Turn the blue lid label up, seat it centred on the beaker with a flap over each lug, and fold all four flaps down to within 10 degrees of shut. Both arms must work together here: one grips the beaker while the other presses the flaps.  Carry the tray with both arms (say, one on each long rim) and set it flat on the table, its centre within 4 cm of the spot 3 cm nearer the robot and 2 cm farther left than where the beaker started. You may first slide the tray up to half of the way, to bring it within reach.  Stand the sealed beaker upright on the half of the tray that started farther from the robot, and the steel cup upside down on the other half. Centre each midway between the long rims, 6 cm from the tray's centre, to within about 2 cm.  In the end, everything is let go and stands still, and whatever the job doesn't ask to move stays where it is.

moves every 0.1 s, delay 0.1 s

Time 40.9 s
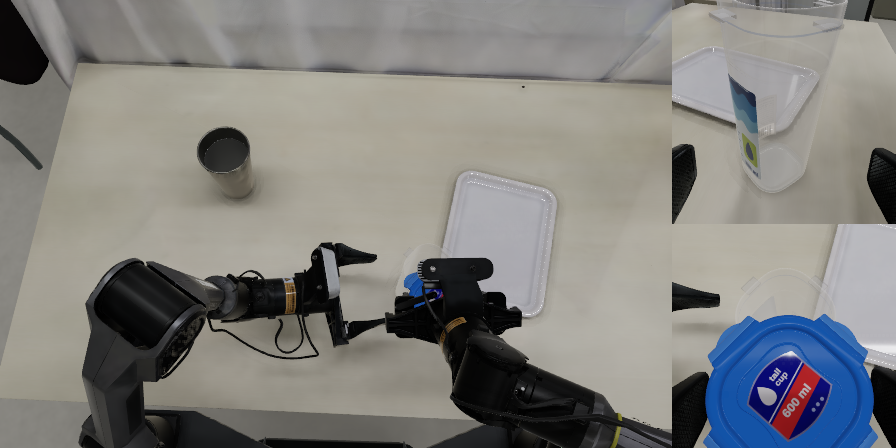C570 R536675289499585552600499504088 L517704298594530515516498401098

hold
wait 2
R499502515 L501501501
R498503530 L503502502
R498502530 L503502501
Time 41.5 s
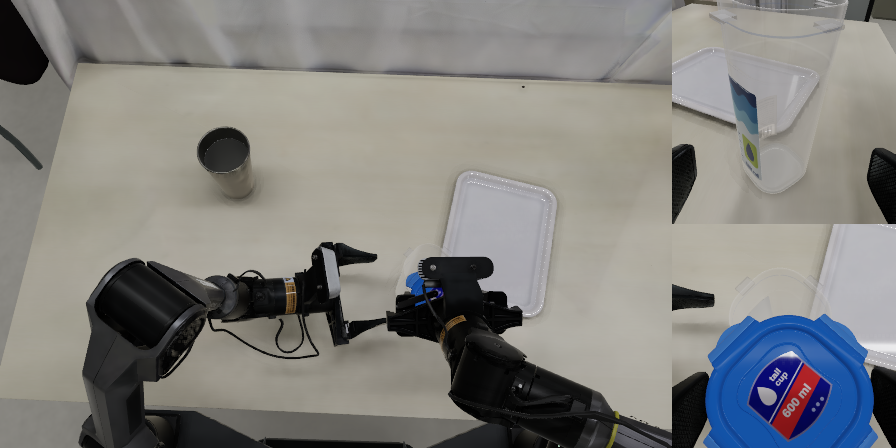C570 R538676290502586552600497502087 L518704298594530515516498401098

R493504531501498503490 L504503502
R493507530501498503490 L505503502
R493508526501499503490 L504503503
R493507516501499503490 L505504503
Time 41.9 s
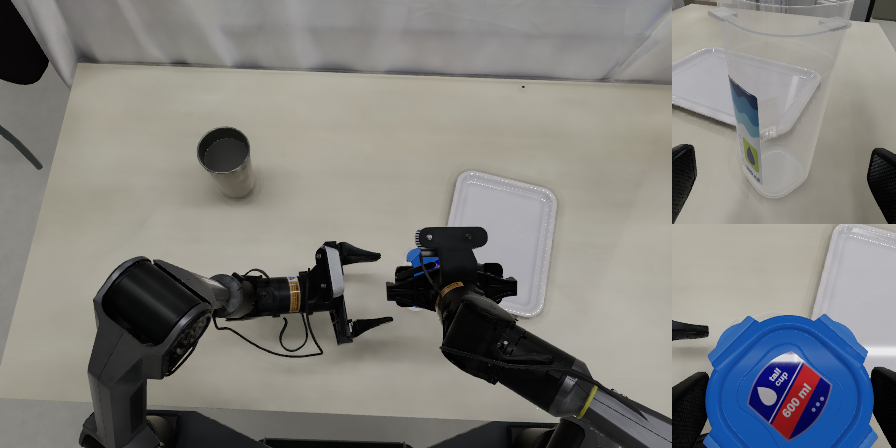C570 R538679300503586552600495502087 L519705299594530515516498401098

R494507508501499504490 L507505503
R495508505501499503490 L508505503500500500500
R497510503 L509505503
R498509503 L508505503
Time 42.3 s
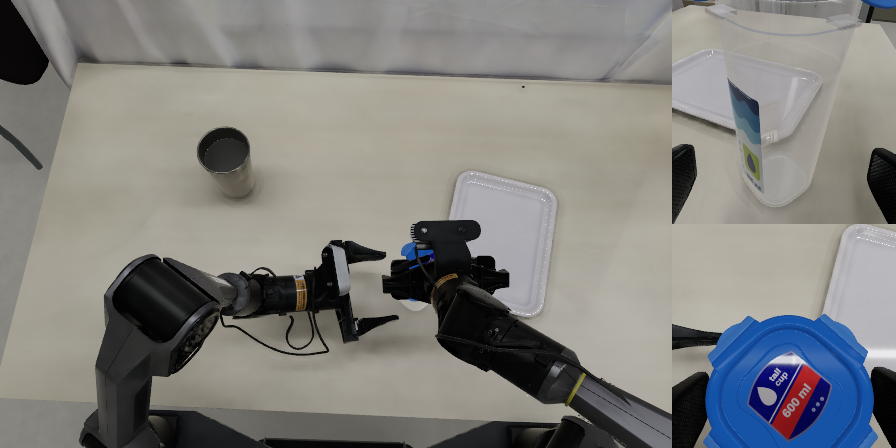C570 R536682302501586552600496503087 L522706299595529515516499401098

R499508503 L509504503
R498504503 L505503502
R499503503 L505504502500500500500
R499503502 L505505502
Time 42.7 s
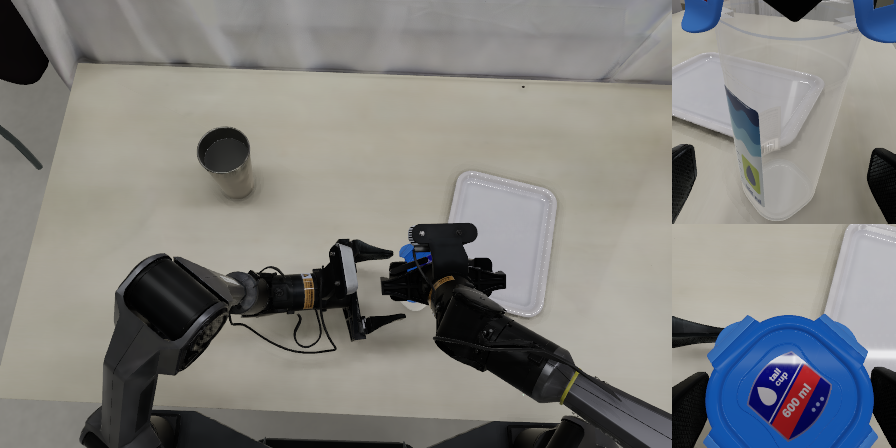C570 R536684303501585552600497504087 L525707300595528515516499401098

R499503502 L505504501
R499502502 L506502501
R500502502 L507503501
R500503502 L506503501
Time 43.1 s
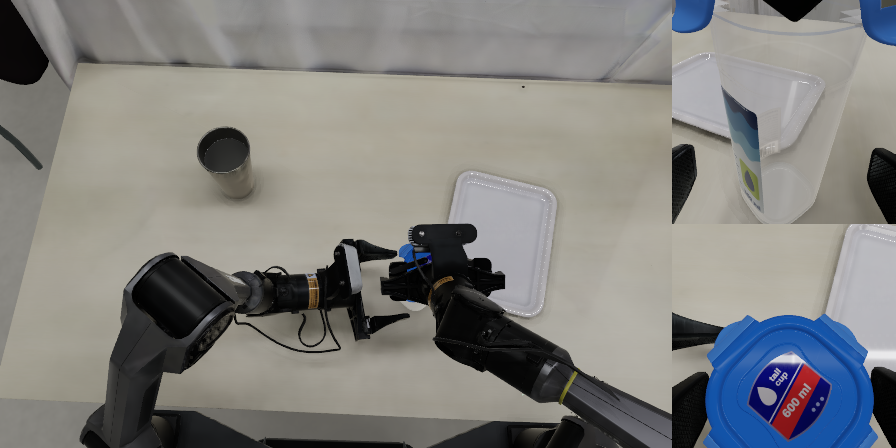C570 R536685303501585552600497504087 L527708300595528515516499401098

R500502502 L503503501
R500502501 L500503501
R500502501 L499503501
R500502501 L499503501
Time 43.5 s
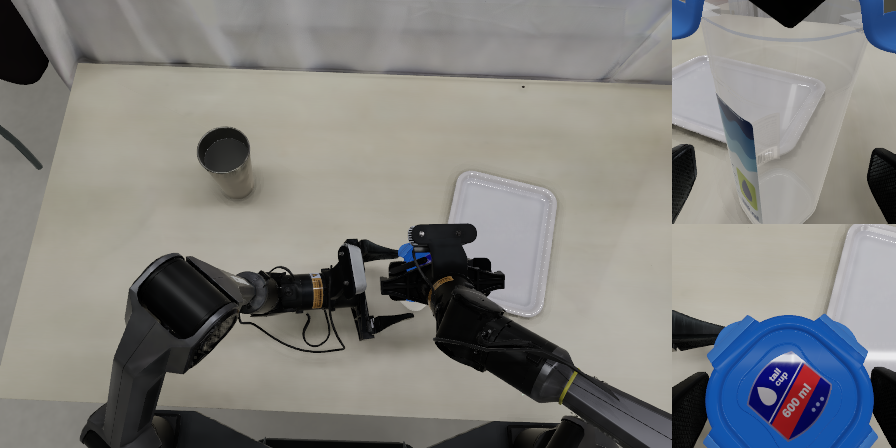C570 R536685303500585553600497504087 L528708300595527515515499401098

R500502501 L499503501
hold
hold
R501501499
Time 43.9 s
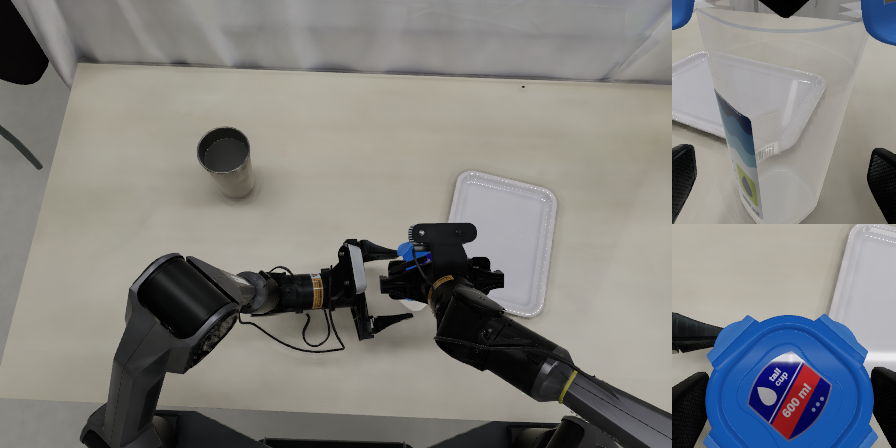C570 R536685303499585553600498504087 L528708301595528515516499401098

R501501499
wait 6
R501501500500500500514
R501501500500500500512
R500500500500500500508
